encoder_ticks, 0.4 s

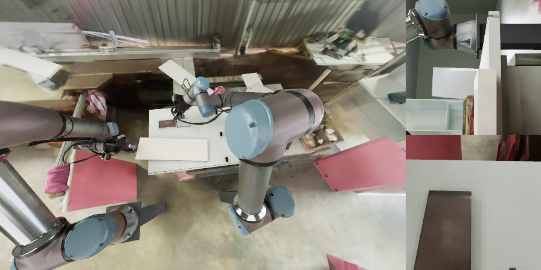R joints 103 -57 101 -143 -58 105, 565 62 60, 0 54 -84, 100 2 1, 40. L joints 100 -44 110 -65 -156 91, 370 303 26, -24 -97 1, 0 -1 -100, 48. Camera 73 4 781, 41 -13 -90, -15 -99 8
3222,1398,3202,425,1387,3242,40,3186,1544,3300,1305,274,3089,48

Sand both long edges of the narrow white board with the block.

3205,1357,3244,434,1388,3225,87,3186,1544,3300,1305,274,3089,48
